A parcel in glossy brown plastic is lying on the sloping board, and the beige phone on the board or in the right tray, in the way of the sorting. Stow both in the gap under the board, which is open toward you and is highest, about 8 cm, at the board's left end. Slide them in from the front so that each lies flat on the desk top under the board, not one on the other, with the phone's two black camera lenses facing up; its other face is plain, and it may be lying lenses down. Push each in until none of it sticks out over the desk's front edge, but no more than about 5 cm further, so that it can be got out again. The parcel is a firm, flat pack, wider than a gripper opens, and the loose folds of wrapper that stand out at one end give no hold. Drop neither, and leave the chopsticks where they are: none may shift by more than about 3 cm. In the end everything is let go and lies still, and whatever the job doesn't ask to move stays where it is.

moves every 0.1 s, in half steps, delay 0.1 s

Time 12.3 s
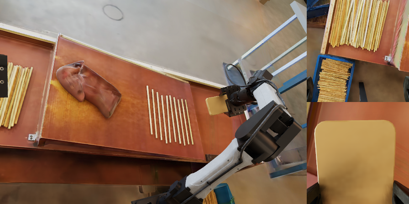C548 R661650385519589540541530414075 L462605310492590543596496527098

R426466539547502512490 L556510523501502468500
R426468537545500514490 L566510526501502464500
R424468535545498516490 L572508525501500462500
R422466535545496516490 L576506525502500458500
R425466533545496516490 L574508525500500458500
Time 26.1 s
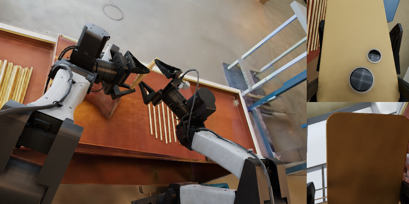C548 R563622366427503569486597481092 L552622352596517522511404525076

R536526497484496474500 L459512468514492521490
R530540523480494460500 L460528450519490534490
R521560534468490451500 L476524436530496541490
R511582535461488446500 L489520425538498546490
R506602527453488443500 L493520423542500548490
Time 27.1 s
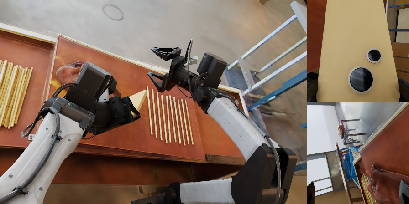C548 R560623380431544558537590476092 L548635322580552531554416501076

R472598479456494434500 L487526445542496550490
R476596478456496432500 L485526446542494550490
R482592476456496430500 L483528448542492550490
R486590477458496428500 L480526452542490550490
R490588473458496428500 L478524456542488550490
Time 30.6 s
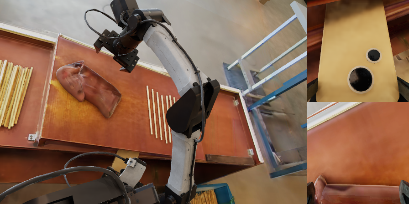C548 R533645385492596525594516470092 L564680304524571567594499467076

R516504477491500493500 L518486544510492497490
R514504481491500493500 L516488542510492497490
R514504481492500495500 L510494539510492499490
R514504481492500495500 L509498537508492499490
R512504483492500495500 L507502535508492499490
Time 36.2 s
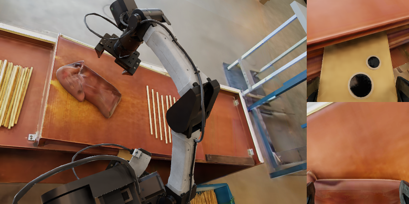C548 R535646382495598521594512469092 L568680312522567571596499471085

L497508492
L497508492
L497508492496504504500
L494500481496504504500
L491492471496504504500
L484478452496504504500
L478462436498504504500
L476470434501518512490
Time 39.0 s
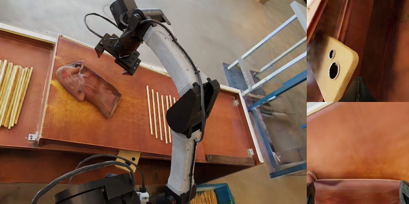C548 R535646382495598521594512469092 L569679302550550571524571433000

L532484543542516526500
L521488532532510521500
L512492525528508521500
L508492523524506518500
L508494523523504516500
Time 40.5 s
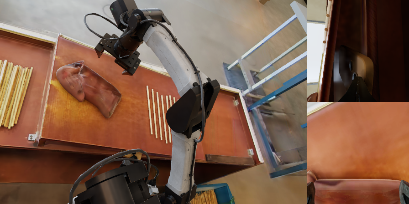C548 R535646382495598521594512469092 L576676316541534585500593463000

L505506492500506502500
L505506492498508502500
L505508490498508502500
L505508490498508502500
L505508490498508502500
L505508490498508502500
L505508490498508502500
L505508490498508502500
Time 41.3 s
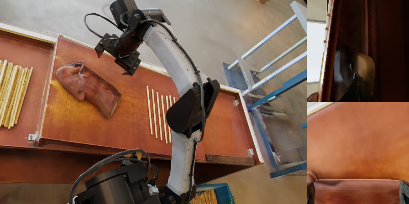C548 R535646382495598521594512469092 L576676317541533585500593463000

L503508492498506502500
L501508492
L499506494
L499506494
L499504484492504495500
L498502474485506491500
L499500462477506484500
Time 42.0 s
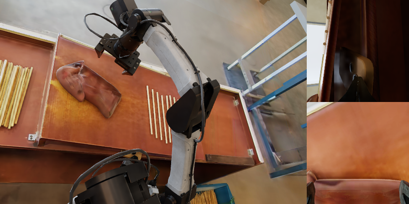C548 R535646382495598521594512469092 L576676316542534584500593463000

L502496454472508479500
L503504464476506482500
L509510473481506486500
L508518481487506493500
L504522482488504495500
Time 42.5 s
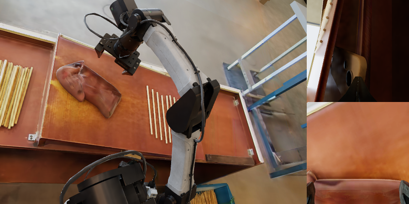C548 R535646382495598521594512469092 L576676313547538580508588453000

L503520492498502504500
L502516502507500511500
L506508503507502509500
L509496509511500507500
L507494511513500509500
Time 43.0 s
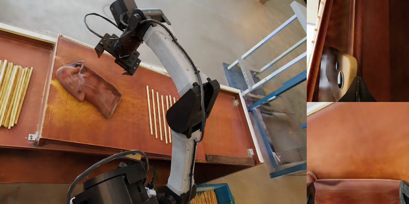C548 R535646382495598521594512469092 L576678313547539579505588454000

L505496512515498511500
L503498508511500511500
L503500508511500513500
L503500510511500513500
L503502508509500511500
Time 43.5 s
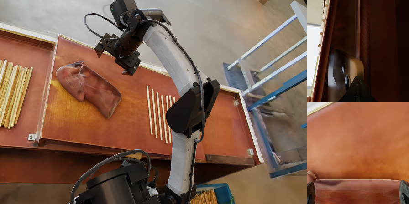C548 R535646382495598521594512469092 L577677315545535582502591460000

L502502504505500507500
hold
hold
hold
L493498509500496500500
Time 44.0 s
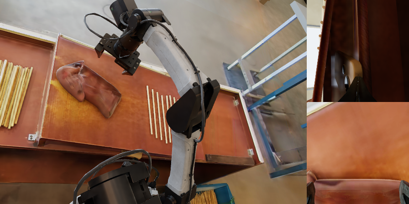C548 R535646382495598521594512469092 L578678315544535583498592462000

L488498517
L481498528498494500500
L477500536498494498500
L477500536496494498500
L479500532496496498500
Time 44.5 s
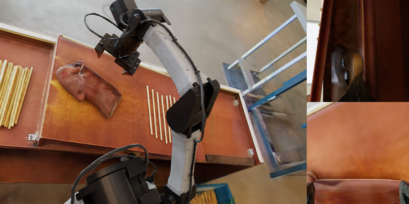C548 R535646382495598521594512469092 L573678321540535585500592461000

R504514504 L486500525
R505526507 L490500519496500498500
R513556511 L497500510
R521576516 L502500504
R515556515 L504498500
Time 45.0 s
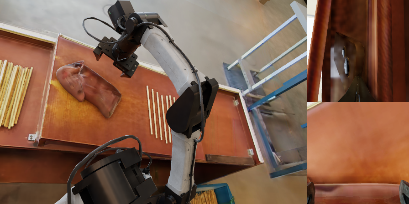C548 R536654382497598518595509469092 L570678325538536585502592461000

R512538517503500506500 L506498501
R507532515503498508500 L504498500
R493524483497490508500 L499496486500500500514
R482506458493482509500 L494494473502496502507
R469486445493472509500 L483488448507490509508
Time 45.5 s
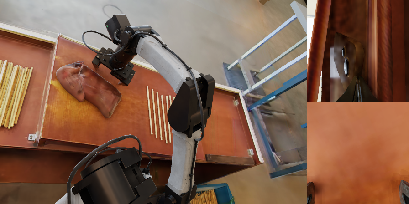C548 R537662383496598518595510470092 L570677325537535586503592462009

R466484431491462509500 L471486423509484513500
R464484432491460507500 L469480425511482513500
R469486423489460507500 L450468437513476513518
R473486419489460507500 L434452452517470514518
R481486422489464505500 L434448458515472511510
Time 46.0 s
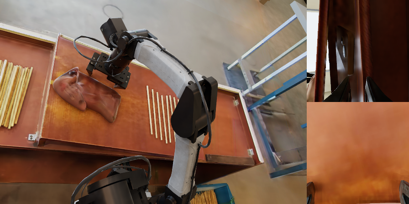C548 R532662373491599514599511488092 L564675311526531591496595468027

R485486420488468505500 L431444466515472513522
R489486421488472505500 L424444475515472513522
R495488419488476505500 L422446479513474515512
R500490408484482505500 L415446484514472517521
R503488404484486505500 L415446488516472522520
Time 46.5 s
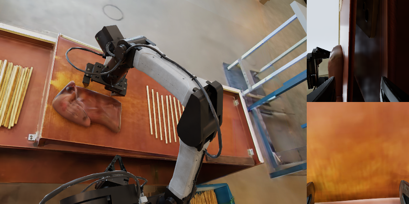C548 R530661363489599509599511502092 L554665307511524596495597477054

R504488418484492505500 L429458489512476521510
R505488420484494505500 L447474507510474519500
R507490426486498505500 L464486523509476515500
R509490425486498505500 L473492530509476513500
R505490440488500505500 L480494524507482509500
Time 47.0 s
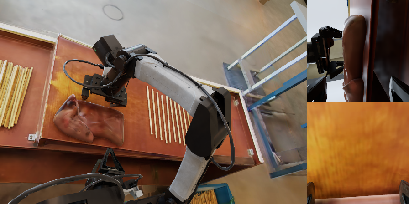C548 R531661350489599502599511507092 L544659309493516598489598483069

R503490448489500505500 L488492517506486505500
R504490454491502505500 L493490513504490502500
R507490450491502505500 L495492514504490502500
R506490452492500503500 L493496511504492502500
R504492460492500503500 L493500507502494502500
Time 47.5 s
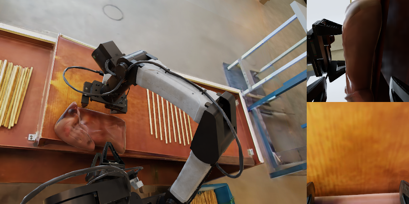C548 R532661345489599501599511507092 L543658312487514598489598485069

R503492462494502503500 L493498505
R506494460494502503500 L496496504
R508492457494502503500 L498496502
R505492462494500503500 L498496500
R505492470494502503500 L498496500
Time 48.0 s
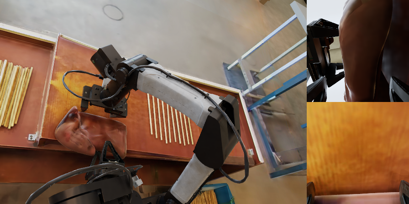C548 R532660341489599501599511507092 L543658313486513598488598485069

R504494476494502503500 L496498500
R504494478494502503500 L496498500
R504494478494500503500 L496498500
R504494478494500503500 L496498500
R506494478494500503500 L498498500
R504492478494500503500
R504494478494500503500
R504494478494500503500
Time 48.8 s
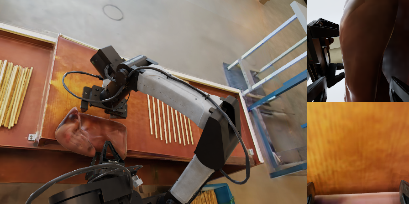C548 R532660341489599501599511507092 L543658313485513598488598485069

R504494478494500503500
R506494478494500503500
R504494478494500503500
R504494480494500503500
R504494482494500503500
R504494482494500503500
R504494482494500503500
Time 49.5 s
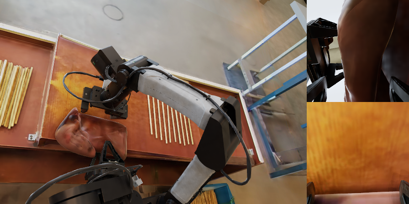C548 R532660340488599501599512507092 L543658313485513598487598485069

R504494482494500503500
R504494482494500503500
R503494484
R503496490
R503498492
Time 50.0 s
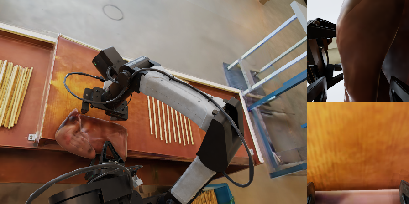C548 R532659339486599499599514507092 L543658313485513598488598485069

R503500494
R505500494
R502500496
R502500496
R502500496
R502500496
R502500496
R502500496
R502500496
hold
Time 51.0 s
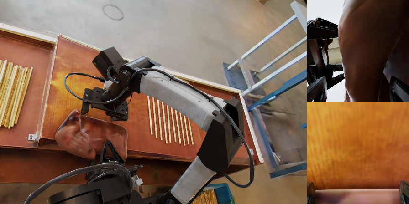C548 R532659338486599498599514507092 L543658313485513598488598485069

hold
hold
hold
hold
L500498500500500500483
L500496500500500500483
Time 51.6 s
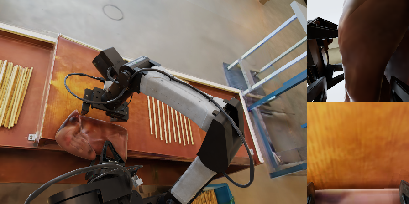C548 R532659338487599498599514506092 L543658313485513598488598485065

L500496500500500500474
L498498500500500502482
L498498500500500502473
L500494500502500498482
R500488502 L501490492500502498487
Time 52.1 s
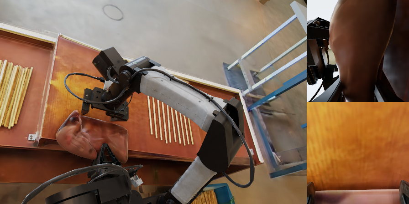C548 R532659338487599498599514506092 L543658313485513598487598485032

R499476506 L502484482500504498487
R501448514 L502478460498510498487
R502422522 L501476442498514498490
R499428528 L501480446498512496490
R524436528508498499500 L494488451500508498490
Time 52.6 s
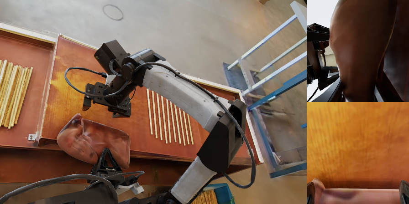C548 R531649339485599498599515506092 L545654306494516599487598484032

R550446529511496493500 L484496452500504500490
R556448529513494493500 L480498454502502502490
R563442536521492494500 L480492456502502500490
R573444541527490494500 L479490464504498498490
R583448542529490493500 L477488466506496499490
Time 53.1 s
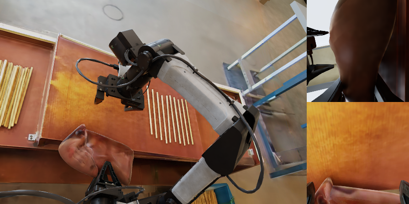C548 R540640341488599501599512509092 L545655297503521598486597480032

R591456542529488491500 L479486466508496499490
R593464539527486488500 L483478466510496499490
R583470538525486488500 L485478470510498499490
R575472537525488488500 L483478468510500497490
R569472536525488488500 L481478462510502497490
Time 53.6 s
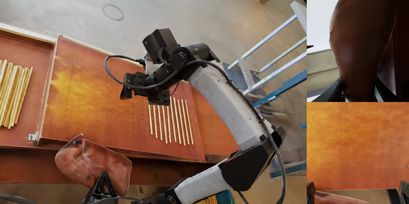C548 R554632345490599513599508515092 L544656291506523597485596478032

R557478533521490490500 L482478452510506497490
R547484530517492492500 L483480444508508497490
R528492527513494493500 L471506463512502503490
R518498524511496493500 L459522484514496505490
R510500521509498495500 L458522502514494505490
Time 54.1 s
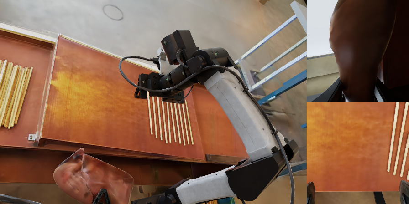C548 R562629346492598520598504520092 L544657281512525596489596476032

R510500521508500497500 L467516507514496503490
R508500521508500497500 L477512510514500503490
R508500521508500497500 L477514510515502509490
R508500521508500497500 L481512508515504511490
R508498521508500497500 L485506509515504511490
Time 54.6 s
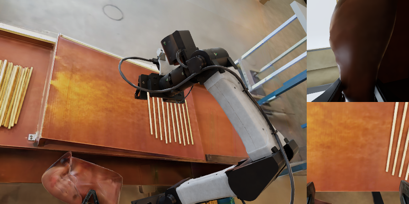C548 R563629346492598520598503521092 L539665281507526596494597475032

R508498521508500497500 L485502509515504511490
R508498521508502497500 L485500511515502511490
R508498521508502497500 L483500510515502513490
R508498521508502499500 L481502510515502513490
R508498521508502499500 L483496508515504515490
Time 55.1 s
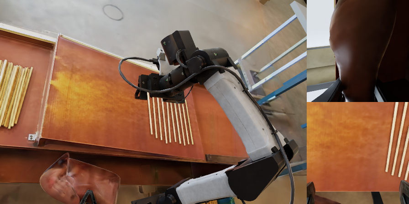C548 R563629346493598520598503521092 L539668282506526596496597475032

R506498521508502499500 L483492508515504515490
R508498521508502499500 L485486509515504515490
R508498521508502499500 L485486509514506517490
R508498521508502499500 L483486508514506517490
R508498521508502499500 L483484508516506520490
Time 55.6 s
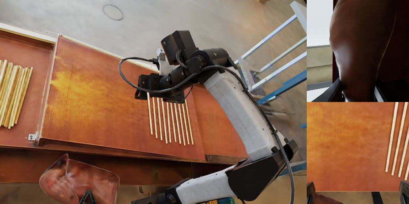C548 R563629346493598520598503521092 L539669282507526596498597474032

R508498521508502499500 L485482507516504520490
R506498519508500499500 L487482507516504520490
R503498516506500499500 L487482507516506520490
R499498510 L487480507514506519490
R499498508 L489480507514506519490
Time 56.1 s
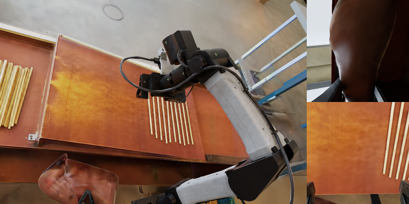C548 R564629348494597522598502521092 L538670282506526596498597474032

R499498508 L487480507514506519490
R497498508 L487480507514506519490
R497498508 L487480507514506519490
R497498508 L487480507514506519490
R497498508 L487480507514506519490
R497498508 L487480507514506519490
R497498508 L487480507514506517490
R497498506 L489480507514506517490
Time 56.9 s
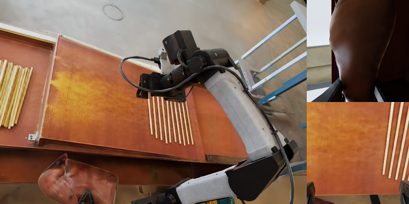C548 R564629348494597523598501521092 L538670282506526596496597475032

R498498504 L493480507515506513490
L495480506513506511490
L497480506513506509490
L497480506513506507490
L499480506513504507490
